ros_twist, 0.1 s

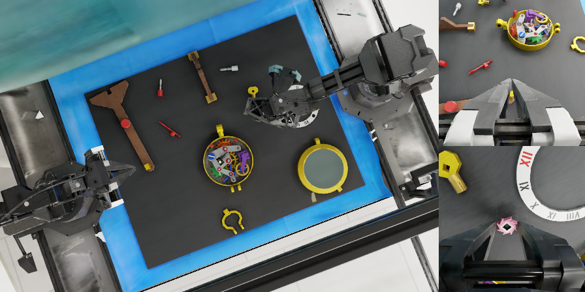R 19 -155 35, 0 2 -100, -59 -81 -1, 25. L 1 246 201, 1 -82 -58, -100 -1 1, 0. Camera -108 43 1361, 7 -2 -100, -35 -94 0

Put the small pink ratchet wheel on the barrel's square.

right_twist: {linear: {x: 0.000, y: 0.000, z: 0.000}, angular: {x: 0.00, y: 0.00, z: 0.00}}
right_gripper: {position: 0.000}
left_twist: {linear: {x: 0.000, y: 0.000, z: 0.000}, angular: {x: 0.00, y: 0.00, z: 0.00}}
left_gripper: {position: 0.000}
